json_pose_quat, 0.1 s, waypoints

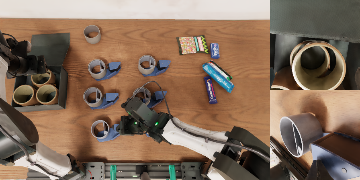R 162 97 64, -5 70 -71, 4 -71 -71, 0. L 392 441 138, 32 6 -95, 18 -98 0, 94. Camera 77 38 777, 33 -1 -94, -1 -100 1
{"right": {"position": [0.162, 0.097, 0.064], "rotation": [0.381, -0.924, -0.027, 0.018], "gripper": 0.000}, "left": {"position": [0.392, 0.441, 0.138], "rotation": [0.016, -0.982, -0.089, -0.164], "gripper": 0.094}}

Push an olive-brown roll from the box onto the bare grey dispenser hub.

{"right": {"position": [0.161, 0.096, 0.063], "rotation": [0.378, -0.925, -0.026, 0.019]}, "left": {"position": [0.389, 0.433, 0.111], "rotation": [0.008, -0.984, -0.091, -0.155], "gripper": 0.095}}
